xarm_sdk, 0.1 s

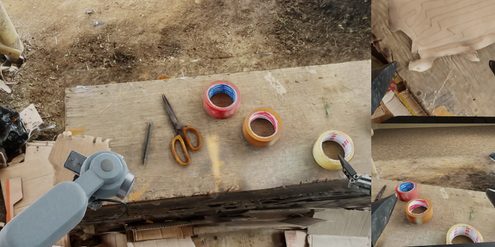R 417 -322 275, 92 26 -28, 27 -96 -1, 101. L 493 251 19, 25 12 -96, 82 -55 14, 101. Camera 112 93 1192, 41 -6 -91, -14 -99 0
right.set_servo_cartesian([417.2, -322.1, 275.5, -178.1, -73.9, 14.0])
right.set_gripper_position(850)
left.set_servo_cartesian([492.5, 250.8, 19.1, 171.6, -13.7, 58.3])
left.set_gripper_position(850)

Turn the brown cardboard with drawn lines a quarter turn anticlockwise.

left.set_servo_cartesian([490.9, 257.5, 12.7, 171.8, -13.7, 57.1])
